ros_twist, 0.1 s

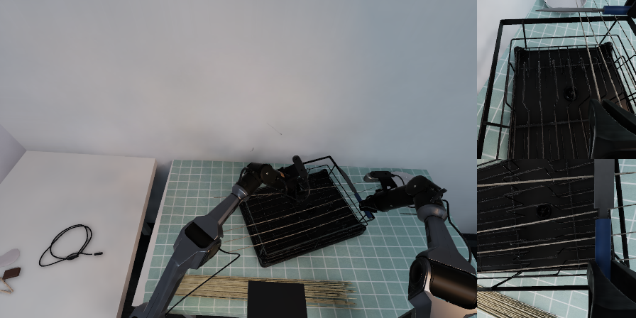R 382 -354 173, 27 27 -92, 24 -95 -21, 15. L 427 -141 181, 17 -71 -68, -97 -26 2, 3. Camera -50 53 925, 63 4 -77, 6 -100 0

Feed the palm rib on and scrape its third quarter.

right_twist: {linear: {x: -0.005, y: 0.008, z: -0.001}, angular: {x: 0.05, y: -0.01, z: -0.03}}
right_gripper: {position: 0.000}
left_twist: {linear: {x: 0.000, y: 0.000, z: 0.000}, angular: {x: 0.00, y: 0.00, z: 0.00}}
left_gripper: {position: 0.000}
